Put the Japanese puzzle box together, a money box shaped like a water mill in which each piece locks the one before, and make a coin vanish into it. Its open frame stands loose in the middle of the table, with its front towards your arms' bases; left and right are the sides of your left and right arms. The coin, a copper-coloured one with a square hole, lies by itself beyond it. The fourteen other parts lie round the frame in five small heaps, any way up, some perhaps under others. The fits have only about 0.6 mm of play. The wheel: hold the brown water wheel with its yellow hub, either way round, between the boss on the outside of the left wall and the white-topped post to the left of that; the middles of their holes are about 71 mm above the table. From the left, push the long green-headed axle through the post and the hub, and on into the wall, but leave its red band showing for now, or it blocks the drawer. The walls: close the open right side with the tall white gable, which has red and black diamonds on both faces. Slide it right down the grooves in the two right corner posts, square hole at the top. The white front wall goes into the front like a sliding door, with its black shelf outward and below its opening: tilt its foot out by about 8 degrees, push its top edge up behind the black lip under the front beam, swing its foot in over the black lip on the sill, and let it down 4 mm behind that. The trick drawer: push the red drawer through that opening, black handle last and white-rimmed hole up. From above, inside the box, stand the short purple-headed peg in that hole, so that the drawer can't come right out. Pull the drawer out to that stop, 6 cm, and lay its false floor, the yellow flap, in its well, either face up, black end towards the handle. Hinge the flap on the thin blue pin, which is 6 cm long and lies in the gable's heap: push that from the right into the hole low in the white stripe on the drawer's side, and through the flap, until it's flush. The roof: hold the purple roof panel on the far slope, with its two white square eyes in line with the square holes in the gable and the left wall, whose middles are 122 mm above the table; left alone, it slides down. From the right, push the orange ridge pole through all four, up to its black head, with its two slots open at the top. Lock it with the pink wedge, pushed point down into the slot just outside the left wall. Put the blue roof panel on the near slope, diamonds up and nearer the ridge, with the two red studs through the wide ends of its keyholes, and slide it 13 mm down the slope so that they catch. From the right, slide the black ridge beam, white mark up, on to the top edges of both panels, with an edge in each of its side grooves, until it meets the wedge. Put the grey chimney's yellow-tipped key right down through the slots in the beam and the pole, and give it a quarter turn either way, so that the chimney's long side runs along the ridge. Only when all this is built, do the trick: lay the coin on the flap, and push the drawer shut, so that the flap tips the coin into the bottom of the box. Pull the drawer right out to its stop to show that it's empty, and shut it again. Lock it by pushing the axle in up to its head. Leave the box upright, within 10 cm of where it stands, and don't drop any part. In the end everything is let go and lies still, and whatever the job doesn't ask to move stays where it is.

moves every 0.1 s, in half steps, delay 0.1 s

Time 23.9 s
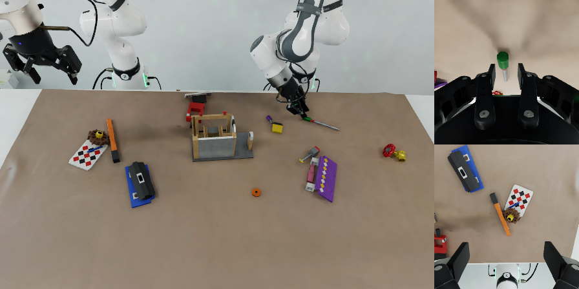C553 R400625389499600508400499500087e400576500 L593708447564571471542499591035e601577534

L498514492506496500500
L498514494506496500500
L498512498
L498506500
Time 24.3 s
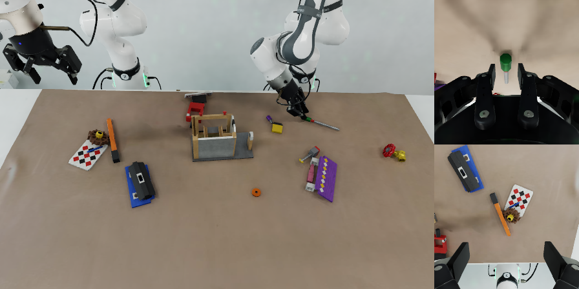C553 R400625389499600508400499500087e400576500 L593709446564572474540497592035e600576531

hold
L500496502
L502494502
L502494502
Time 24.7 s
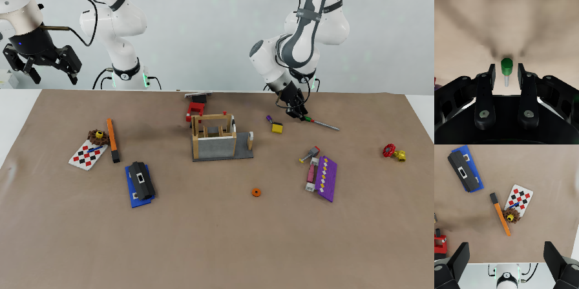C553 R400625389499600508400499500087e400576500 L592710445564572475540496592035e599576529

L502494502
L502494502
L502494502
L502494502
L502494502
L502494502
L502494502
L504496504
L504498504
L504500506
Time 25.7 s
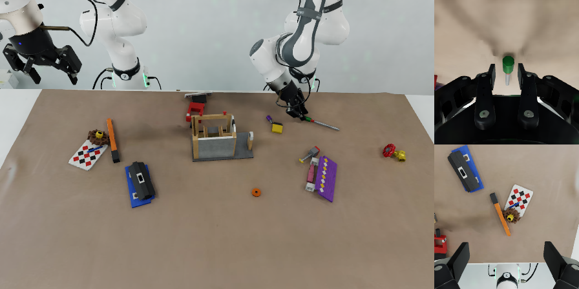C553 R400625389499600508400499500087e400576500 L592709445564572474540497592035e599576529

L502500504
hold
hold
hold
